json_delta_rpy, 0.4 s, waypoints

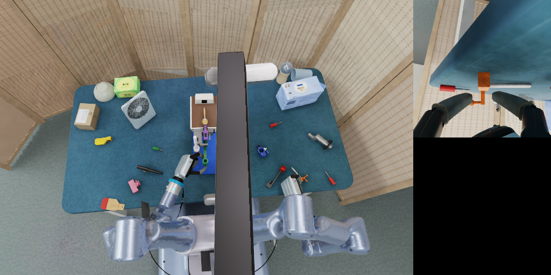R 187 -414 30, 36 -70 -61, 86 51 -8, 22, tips 3 76 131, 5 122 137, -7 87 84, -25 86 81, -44 91 80. L 294 6 108, 3 -97 -24, 97 -2 23, 24, tips -1 70 135, 1 119 143, 11 83 87, 29 84 82, 48 90 80. Camera -38 22 1253, 37 -2 -93, -8 -100 -1

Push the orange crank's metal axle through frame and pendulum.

{"right": {"position": {"x": 0.0, "y": -0.1, "z": 0.1}, "rotation": {"roll": 0.1, "pitch": 0.0, "yaw": 0.0}, "grip": 0.27, "thumb": {"thumb_x": 0.0, "thumb_y": 0.5, "thumb_z": -0.2}, "index": {"index_x": 0.0, "index_y": -0.7, "index_z": -0.3}, "ring": {"ring_x": 0.0, "ring_y": 0.0, "ring_z": -0.1}}, "left": {"position": {"x": -0.2, "y": -1.2, "z": 8.4}, "rotation": {"roll": 0.1, "pitch": 0.1, "yaw": 0.0}, "grip": 0.00, "thumb": {"thumb_x": 0.6, "thumb_y": -0.3, "thumb_z": 0.0}, "index": {"index_x": 0.0, "index_y": -0.2, "index_z": -0.1}, "middle": {"middle_x": 0.0, "middle_y": 0.0, "middle_z": -0.1}}}
